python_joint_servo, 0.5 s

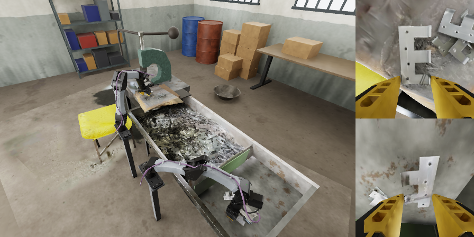R joints -56 161 142 -69 2 22, 293 -690 53, -2 -5 -100, -98 -21 3, 51. L joints 36 104 84 -52 4 2, 336 481 231, 29 13 -95, 55 -84 5, 51. Camera -211 -860 1067, 44 65 -62, 83 -56 0
right.servo_j([-0.971, 2.816, 2.487, -1.212, 0.043, 0.392])
right.gripper.move(0.051)
left.servo_j([0.627, 1.811, 1.459, -0.901, 0.064, 0.028])
left.gripper.move(0.051)

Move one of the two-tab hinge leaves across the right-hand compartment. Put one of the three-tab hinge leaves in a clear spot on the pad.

right.servo_j([-0.987, 2.831, 2.488, -1.184, 0.087, 0.399])
right.gripper.move(0.046)
left.servo_j([0.634, 1.789, 1.420, -0.833, 0.016, 0.010])
left.gripper.move(0.046)
